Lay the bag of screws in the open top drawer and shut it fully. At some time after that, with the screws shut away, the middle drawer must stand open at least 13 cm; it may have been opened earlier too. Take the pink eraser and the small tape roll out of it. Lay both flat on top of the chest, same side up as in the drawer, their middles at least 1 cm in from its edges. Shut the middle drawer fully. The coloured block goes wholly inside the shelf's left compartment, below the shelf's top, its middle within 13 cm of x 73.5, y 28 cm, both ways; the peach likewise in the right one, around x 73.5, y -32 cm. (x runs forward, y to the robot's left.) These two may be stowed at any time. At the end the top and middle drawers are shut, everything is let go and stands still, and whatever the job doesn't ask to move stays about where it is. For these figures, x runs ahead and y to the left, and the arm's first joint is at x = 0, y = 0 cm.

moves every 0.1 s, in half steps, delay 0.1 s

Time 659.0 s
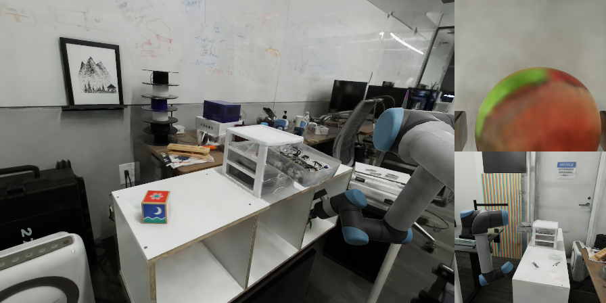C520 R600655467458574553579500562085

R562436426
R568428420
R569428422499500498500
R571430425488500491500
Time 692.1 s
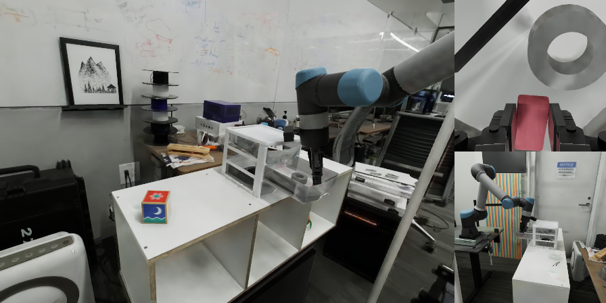C520 R569571392525597493529500596021

R500500500500500500479
R502500499500500500479
hold
hold
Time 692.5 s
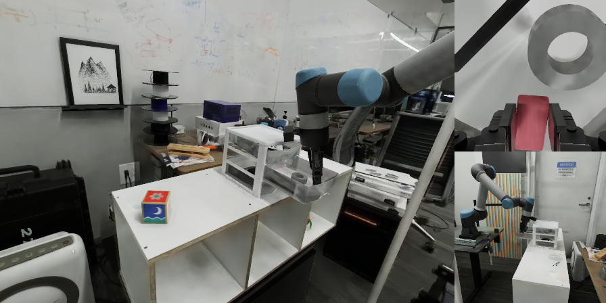C520 R569571392525597493528500596021

hold
hold
R496486502
R493472504
R487442505
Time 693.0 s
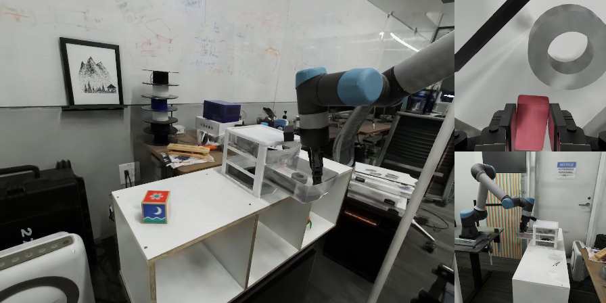C520 R568568392525597492528500596021

R480422506
R476398519
R473390530
R464392551
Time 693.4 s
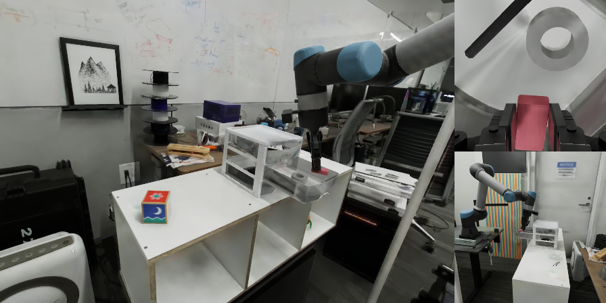C520 R564551396525596492528500596021

R454402563
R444418578
R441428580
R438436583
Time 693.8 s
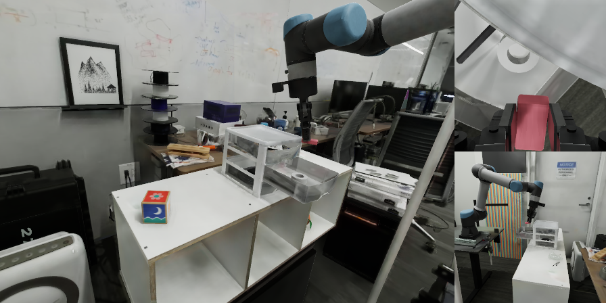C520 R555536410525597493528500596021

R437436581
R446446572
R452452562
R472474533
